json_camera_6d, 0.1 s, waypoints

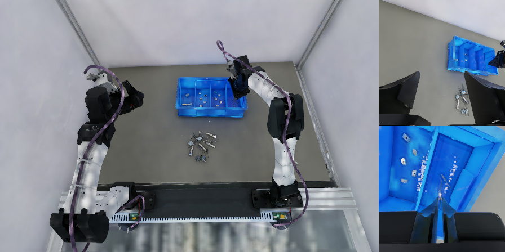R 233 -148 1062, -7 7 100, 95 -29 9, 5. L -224 -110 809, 15 -64 76, 90 -23 -37, 84. Camera 952, -4 -47 -88
{"right": {"position": [0.233, -0.148, 1.062], "rotation": [-0.290, -0.956, 0.043, 0.954, -0.285, 0.090], "gripper": 0.005}, "left": {"position": [-0.224, -0.110, 0.809], "rotation": [-0.406, -0.736, -0.542, 0.902, -0.227, -0.367], "gripper": 0.084}}

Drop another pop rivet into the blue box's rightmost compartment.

{"right": {"position": [0.234, -0.152, 1.067], "rotation": [-0.297, -0.955, 0.018, 0.950, -0.293, 0.110], "gripper": 0.000}, "left": {"position": [-0.224, -0.110, 0.809], "rotation": [-0.406, -0.736, -0.542, 0.902, -0.227, -0.367], "gripper": 0.084}}
